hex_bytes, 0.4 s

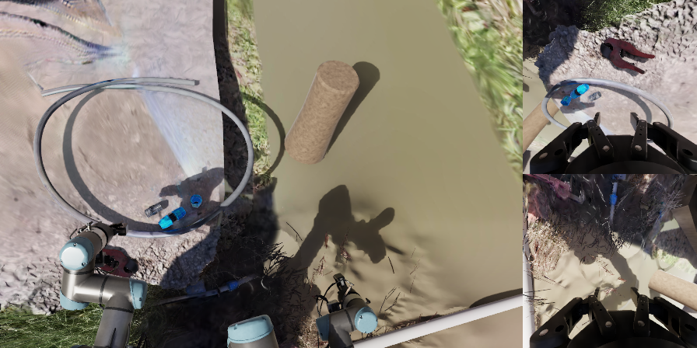R 553 1478 345, 4 82 57, -37 -52 77, 65. L -311 1249 463, 3 81 59, -100 8 -6, 66. Camera 1835, 14 86 49, 99 -16 0

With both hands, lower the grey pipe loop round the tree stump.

AAAD0C93365A7B376F42D699BB2A557756C05B6416
